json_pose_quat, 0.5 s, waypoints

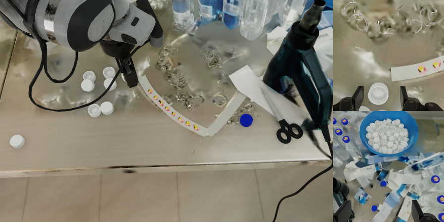R 354 -440 388, 47 -1 -88, 0 -100 1, 89. L 460 155 16, -2 1 -100, -95 -32 1, 58. Camera -17 8 700, 47 7 -88, -3 -99 -10
{"right": {"position": [0.354, -0.440, 0.388], "rotation": [0.005, 0.970, 0.001, 0.245], "gripper": 0.089}, "left": {"position": [0.460, 0.155, 0.016], "rotation": [0.002, 0.813, -0.583, -0.009], "gripper": 0.058}}

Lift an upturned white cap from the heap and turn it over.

{"left": {"position": [0.464, 0.158, 0.016], "rotation": [-0.002, 0.808, -0.590, -0.004]}}
